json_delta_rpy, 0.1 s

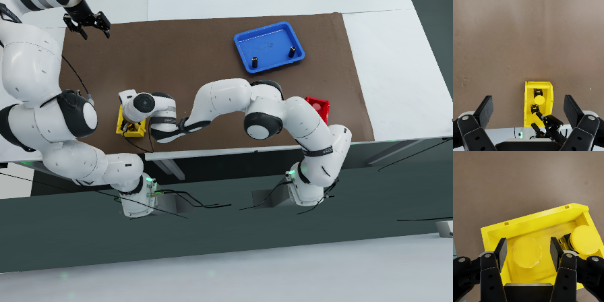R 265 419 97, 21 53 -82, 94 -35 1, 56. L 514 450 340, -4 -4 -100, -4 -100 4, 87. Camera -243 -16 1138, 30 -2 -95, -6 -100 0

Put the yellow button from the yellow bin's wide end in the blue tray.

{"right": {"position": {"x": -0.2, "y": -0.4, "z": -5.3}}}
